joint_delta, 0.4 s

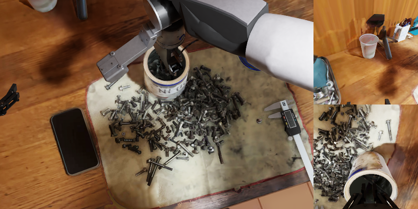R joints 103 7 -125 -65 40 24 65, 483 -28 107, -1 -1 -100, 93 36 -1, 13. L joints 8 19 -21 -116 1 54 -42, 466 331 127, 79 -21 -58, -25 -97 1, 70. Camera 115 37 1056, 29 -3 -96, -12 -99 0

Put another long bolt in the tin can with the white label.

R559613554357579595460499
